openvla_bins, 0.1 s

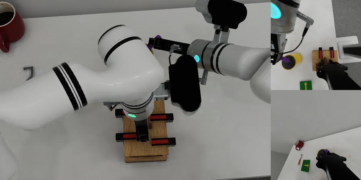R 48 -109 769, -54 -24 81, 82 8 57, 13. L 17 80 719, 7 38 92, 4 92 -38, 33. Camera 795, 0 -39 -92

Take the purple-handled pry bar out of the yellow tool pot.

129 124 117 128 128 128 1 128 125 122 128 128 128 140
